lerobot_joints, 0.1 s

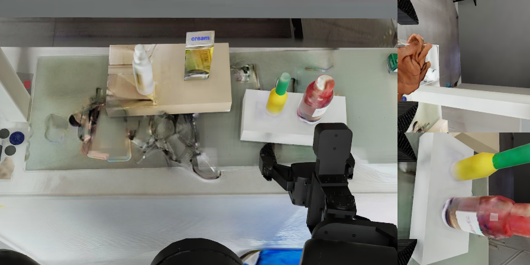R joints 38 -20 -29 -126 -26 40 13, 345 -429 12, 77 1 -64, 1 -100 0, 105. L joints 73 12 6 -149 9 -4 -1, 260 222 164, 95 -15 -27, -15 -99 1, 105. Camera 5 -214 857, 40 -4 -92, -2 -100 3
{"right_j1.pos": 37.5, "right_j2.pos": -20.4, "right_j3.pos": -28.5, "right_j4.pos": -126.0, "right_j5.pos": -25.7, "right_j6.pos": 40.4, "right_j7.pos": 12.6, "right_grip.pos": 100, "left_j1.pos": 73.2, "left_j2.pos": 11.9, "left_j3.pos": 5.9, "left_j4.pos": -148.6, "left_j5.pos": 8.7, "left_j6.pos": -3.8, "left_j7.pos": -0.8, "left_grip.pos": 100}

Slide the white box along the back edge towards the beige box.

{"right_j1.pos": 33.9, "right_j2.pos": -22.1, "right_j3.pos": -27.7, "right_j4.pos": -123.7, "right_j5.pos": -26.0, "right_j6.pos": 41.9, "right_j7.pos": 12.5, "right_grip.pos": 100, "left_j1.pos": 73.2, "left_j2.pos": 11.9, "left_j3.pos": 5.9, "left_j4.pos": -148.6, "left_j5.pos": 8.7, "left_j6.pos": -3.8, "left_j7.pos": -0.8, "left_grip.pos": 100}
